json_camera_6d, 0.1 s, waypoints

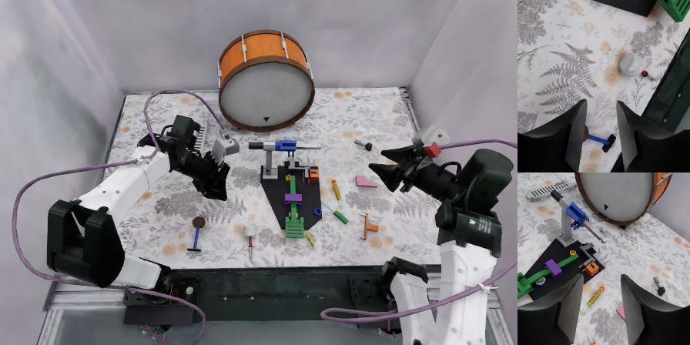R 276 -30 657, -66 -55 51, 71 -68 19, 39. L -102 54 808, 66 34 67, 47 50 -72, 32. Camera 853, -2 -51 -86
{"right": {"position": [0.276, -0.030, 0.657], "rotation": [-0.246, -0.488, -0.837, 0.710, -0.679, 0.188], "gripper": 0.039}, "left": {"position": [-0.102, 0.054, 0.808], "rotation": [0.583, -0.794, -0.171, 0.473, 0.502, -0.724], "gripper": 0.032}}

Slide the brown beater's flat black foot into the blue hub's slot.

{"right": {"position": [0.276, 0.005, 0.656], "rotation": [-0.086, -0.558, -0.825, 0.732, -0.597, 0.327], "gripper": 0.038}, "left": {"position": [-0.128, 0.105, 0.809], "rotation": [0.500, -0.861, 0.094, 0.747, 0.374, -0.549], "gripper": 0.032}}
